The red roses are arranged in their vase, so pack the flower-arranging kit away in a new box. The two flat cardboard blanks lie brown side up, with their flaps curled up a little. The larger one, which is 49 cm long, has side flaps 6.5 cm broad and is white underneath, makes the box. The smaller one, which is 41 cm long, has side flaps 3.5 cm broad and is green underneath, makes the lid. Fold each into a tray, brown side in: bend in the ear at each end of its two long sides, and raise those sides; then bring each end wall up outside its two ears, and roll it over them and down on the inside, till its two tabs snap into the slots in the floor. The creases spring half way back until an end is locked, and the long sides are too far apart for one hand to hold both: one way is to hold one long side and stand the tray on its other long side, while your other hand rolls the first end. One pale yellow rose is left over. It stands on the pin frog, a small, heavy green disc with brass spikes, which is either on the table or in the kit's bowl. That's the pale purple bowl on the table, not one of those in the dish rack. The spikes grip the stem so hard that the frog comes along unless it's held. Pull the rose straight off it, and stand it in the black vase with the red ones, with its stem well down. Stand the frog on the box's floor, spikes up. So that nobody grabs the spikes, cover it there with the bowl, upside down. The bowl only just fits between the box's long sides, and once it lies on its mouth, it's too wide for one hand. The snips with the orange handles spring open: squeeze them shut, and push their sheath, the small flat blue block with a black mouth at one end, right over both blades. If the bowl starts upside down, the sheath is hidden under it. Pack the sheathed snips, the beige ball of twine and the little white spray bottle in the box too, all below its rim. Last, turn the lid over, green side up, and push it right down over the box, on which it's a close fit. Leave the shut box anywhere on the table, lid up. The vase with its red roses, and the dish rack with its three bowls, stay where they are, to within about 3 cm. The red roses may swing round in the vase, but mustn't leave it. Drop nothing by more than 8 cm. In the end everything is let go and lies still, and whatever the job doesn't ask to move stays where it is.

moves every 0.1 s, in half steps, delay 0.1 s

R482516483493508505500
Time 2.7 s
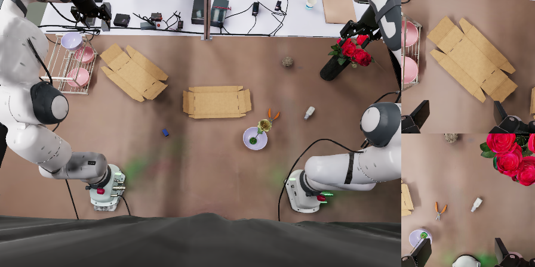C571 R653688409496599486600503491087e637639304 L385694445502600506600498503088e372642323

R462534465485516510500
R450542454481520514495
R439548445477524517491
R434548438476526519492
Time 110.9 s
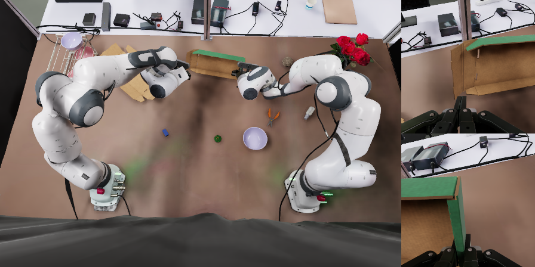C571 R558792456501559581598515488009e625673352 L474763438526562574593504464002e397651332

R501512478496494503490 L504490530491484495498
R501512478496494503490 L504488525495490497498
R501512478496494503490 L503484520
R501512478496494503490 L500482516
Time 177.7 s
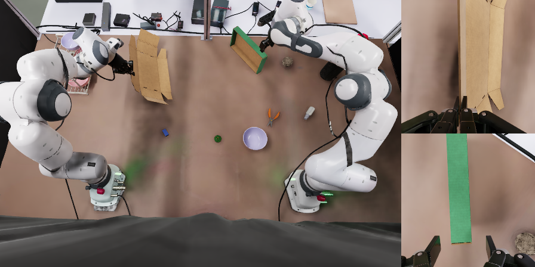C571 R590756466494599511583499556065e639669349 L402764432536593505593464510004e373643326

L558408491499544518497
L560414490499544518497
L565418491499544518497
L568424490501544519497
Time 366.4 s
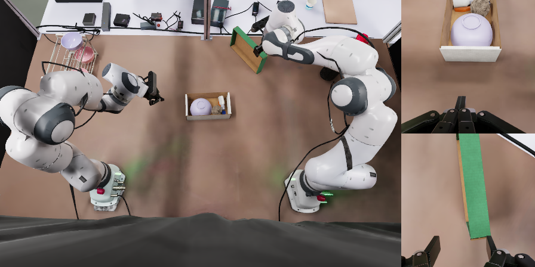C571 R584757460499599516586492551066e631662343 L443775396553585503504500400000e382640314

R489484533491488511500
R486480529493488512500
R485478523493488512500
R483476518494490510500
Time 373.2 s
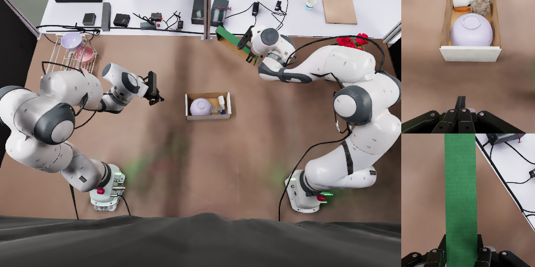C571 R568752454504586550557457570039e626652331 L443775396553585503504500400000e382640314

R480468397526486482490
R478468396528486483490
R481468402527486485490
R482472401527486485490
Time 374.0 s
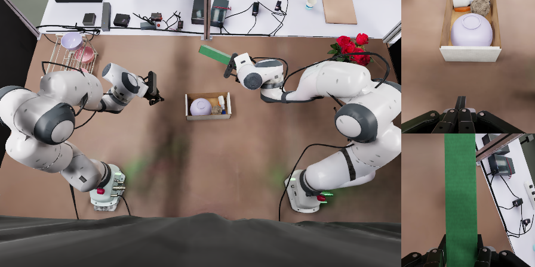C571 R551751432502569572536432564039e620645317 L443775396553585503504500400000e382640314

R491482410529490482490
R488484406529488482490
R486484407530488480490
R490484412529488482490
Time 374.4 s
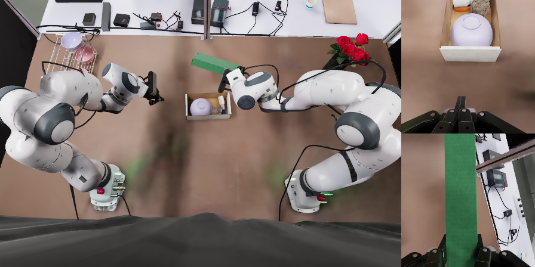C571 R543752421500559581525422557039e617643313 L443775396553585503504500400000e382640314

R488486411531488481490
R488486411533488482490
R492486415530488483490
R491490414530486483490
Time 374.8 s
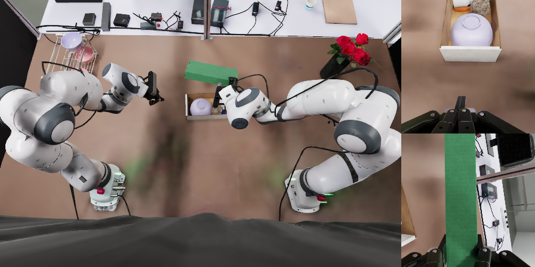C571 R534752409497547588514413547039e613643310 L443775396553585503504500400000e382640314

R487494417531486481490
R492498424530488483490
R494522428531486481490
R500538438531484481490
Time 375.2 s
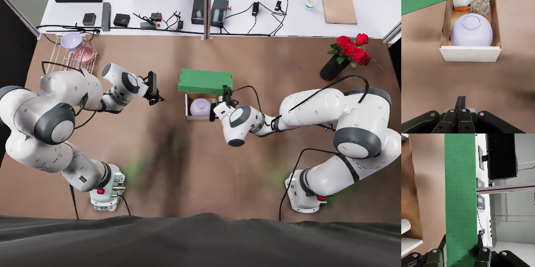C571 R527752398492534594504406534039e609644308 L443775396553585503504500400000e382640314

R511544451527486481490
R521550466520492484490
R527544481516496488490
R529536489512498491490
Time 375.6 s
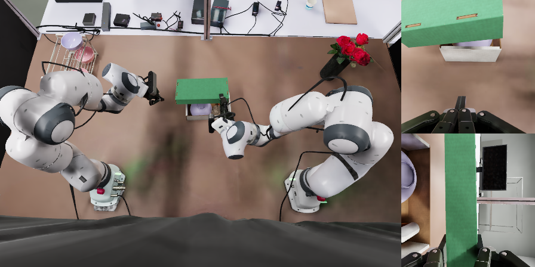C571 R523759390486523596495403523039e603648313 L443775396553585503504500400000e382640314

R532528493511498492490
R533520494511498492490
R534512496511500492490
R534508496508500493490
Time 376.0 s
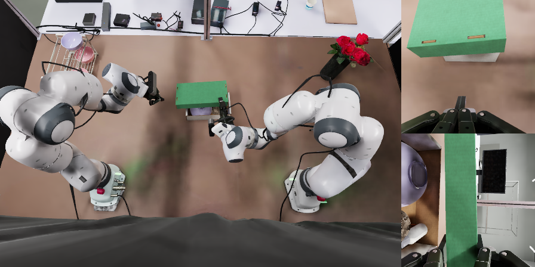C571 R523766389484520597493402519039e599652318 L443775396553585503504500400000e382640314

R532506495508500493490
R532504495508500493490
R534504496508500493490
R534500496507500495490
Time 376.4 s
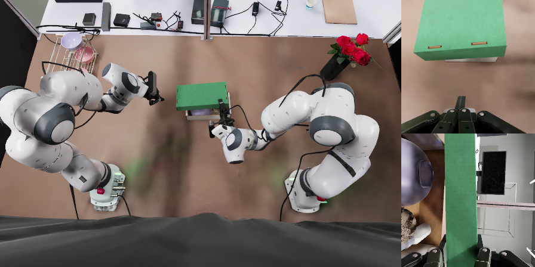C571 R523768389483518597491402517039e598654320 L443775396553585503504500400000e382640314

R533494498506502497490
R533490498506502497490
R532486500505502496490
R532484500505502496490
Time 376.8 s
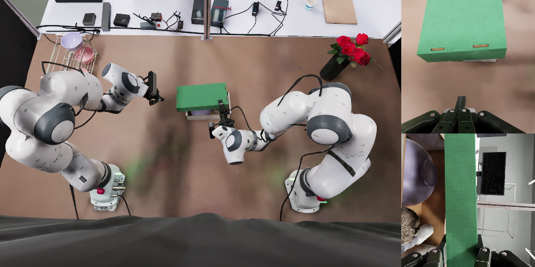C571 R523770388483517597491402516039e597655321 L443775396553585503504500400000e382640314

R532484500505502496490
R532486500505502496490
R527486497
R520484497
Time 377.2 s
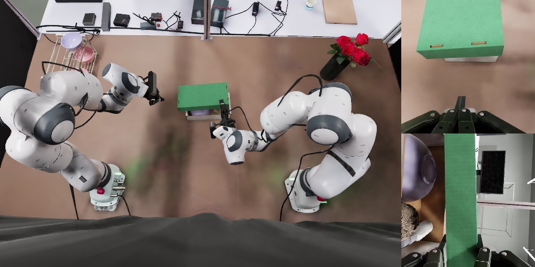C571 R525770389484516597490402515039e597655320 L443775396553585503504500400000e382640314

R511484497
R507486499
R503494499
hold
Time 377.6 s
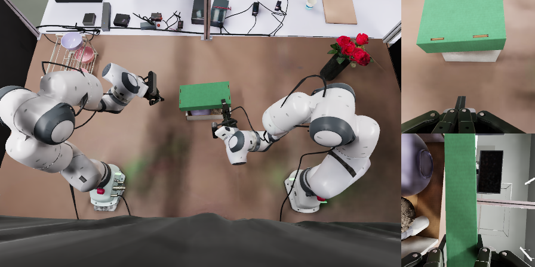C571 R527767388484514598489401513039e598653319 L443775396553585503504500400000e382640314

R500508500
R498510499
R498510499
R499508502
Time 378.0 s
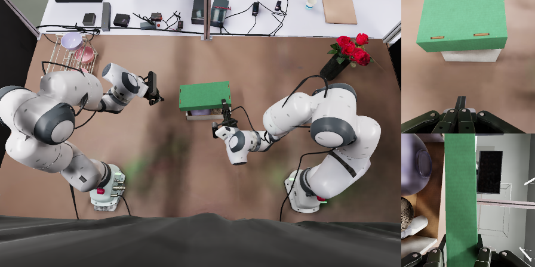C571 R527767388483515598489401513039e598653318 L443775396553585503504500400000e382640314

R499506502
R499506502
R499504502
R498504503
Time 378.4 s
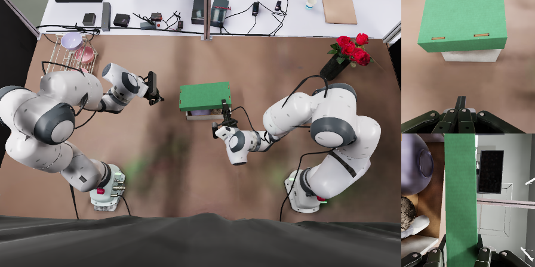C571 R528768388484515597489402514039e598653318 L443775396553585503504500400000e382640314

R496504503
R496504503
R502506501500500500490
R508510498501498498490
R508512498
R508510498
R508520498
R505528498
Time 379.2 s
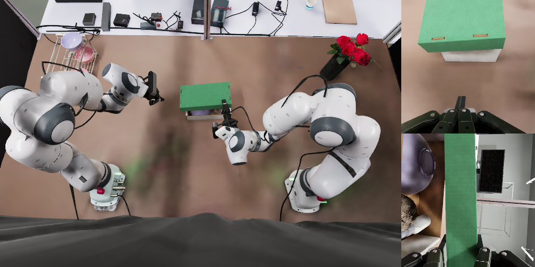C571 R528768388484516597489402514039e598653319 L443775396553585503504500400000e382640314

R505536498
R504540500
R501540503504496500490
R495540504506494501490
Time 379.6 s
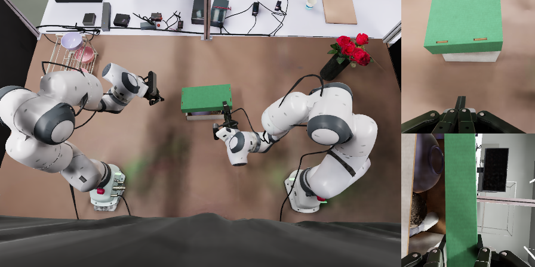C571 R530773387485518597489402516039e597655321 L443775396553585503504500400000e382640314

R493532501507494499490
R495526497509494500490
R499516490509494500490
R504510484507494499490
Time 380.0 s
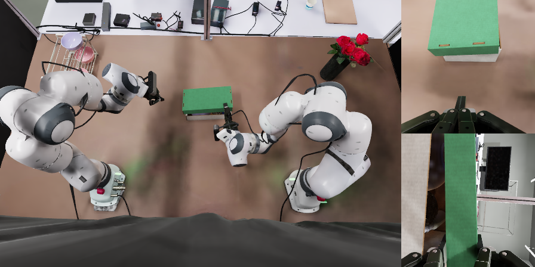C571 R531778387486518597489402516039e595658324 L443775396553585503504500400000e382640314

R510506483507492499490
R515504481507492499490
R517504482510492499490
R518504480511492497490
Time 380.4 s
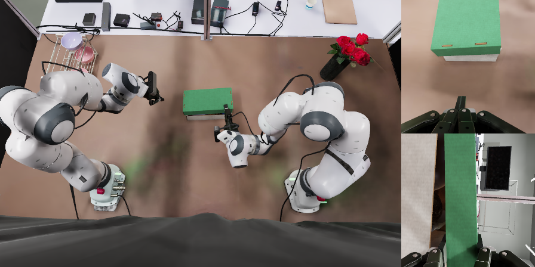C571 R532779386486518597490402516039e594659324 L443775396553585503504500400000e382640314

R517506482513492498490
R514508483513492498490
R513512485513492498490
R512514486514492496490
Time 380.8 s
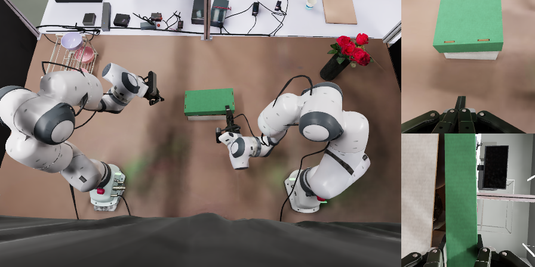C571 R534779384486515598491401514040e593660324 L443775396553585503504500400000e382640314

R511518488515490497490
R511520488516490495490
R511524488516490495490
R510526487515490494490
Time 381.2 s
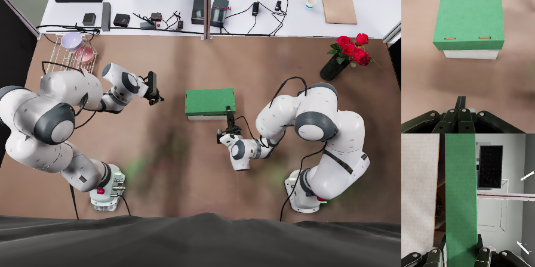C571 R535780384485510598492401509040e591662325 L443775396553585503504500400000e382640314

R507524488512492495490
R504522489508492493490
R504522489504492493514
R503522490503492495512
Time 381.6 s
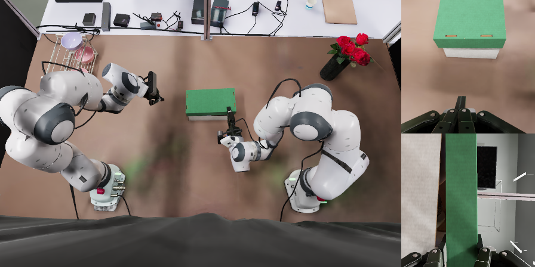C571 R536780384485505599492400504039e588665326 L443775396553585503504500400000e382640314

R503522490503492495512
R504528489499492493507
R502536488497492494500
R504536489497492494500
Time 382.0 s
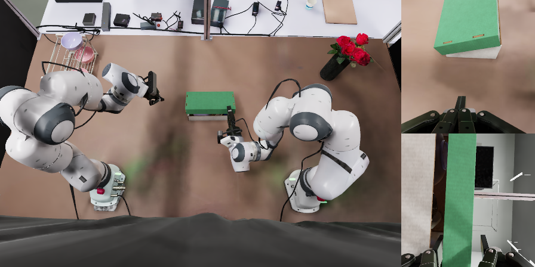C571 R536779384485503599493400502051e588665326 L443775396553585503504500400000e382640314

R504536489497492494500
R504536489497492494500
R504536489497494494500
R504536489497494494500
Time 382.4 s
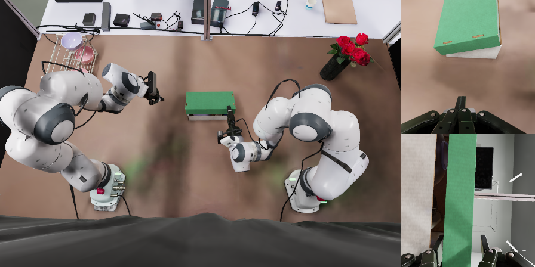C571 R535779384484502599492400501051e588665326 L443775396553585503504500400000e382640314

R504536489497494494500
R506534476497494494500
R508532465497494494500
R509530455497494494500
R513528443496494495500
R516526435496494495500
R516524431494496494500
R521518429493498496500
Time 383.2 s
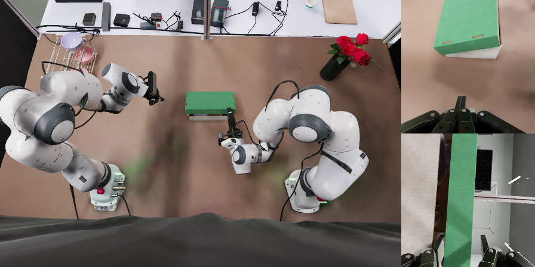C571 R536779381483501599491400500051e587665325 L443775396553585503504500400000e382640314

R525510431495498497500
R535474446
R542436462
R549404470
